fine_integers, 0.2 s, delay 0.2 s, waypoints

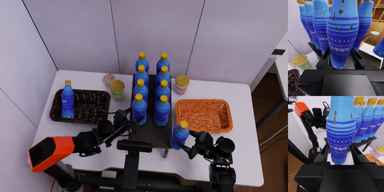R 149 -179 306, 42 91 1, 91 -42 0, 60. L 256 9 282, 74 -67 -1, -67 -74 -1, 59. Camera -231 -58 1262, 50 4 -86, 9 -100 0
14939,-17863,30593,-15165,-9662,-15301,6046,25584,930,28215,18035,-6966,17931,5923

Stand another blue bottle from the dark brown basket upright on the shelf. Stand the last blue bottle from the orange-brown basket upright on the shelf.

14878,-17870,30651,-15140,-9683,-15271,4600,25602,731,27815,18078,-6959,17874,7760
